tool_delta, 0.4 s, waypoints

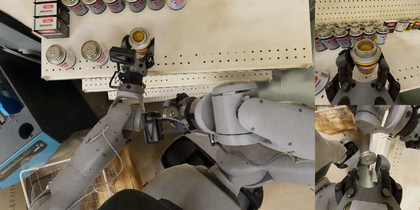R -33 588 6, -51 86 -1, -15 -8 98, 43. L -133 640 240, 15 8 99, 99 1 -15, 67. Camera 715, -13 99 5, 99 13 0

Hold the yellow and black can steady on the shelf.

R507501510501497495457 L505493419502505502460
